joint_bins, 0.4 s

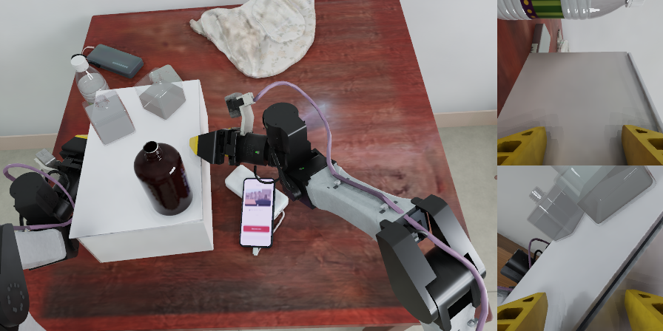R joints 35 126 91 26 -39 43, 433 129 225, 25 96 -11, 63 -25 -74, 55. L joints 19 106 40 60 33 -89, 463 373 160, 97 -24 -9, 9 1 100, 53. Camera 4 -14 847, 51 7 -86, 3 -100 -6

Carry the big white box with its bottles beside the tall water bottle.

129 138 116 147 128 128 144 133 145 122 156 119 127 150
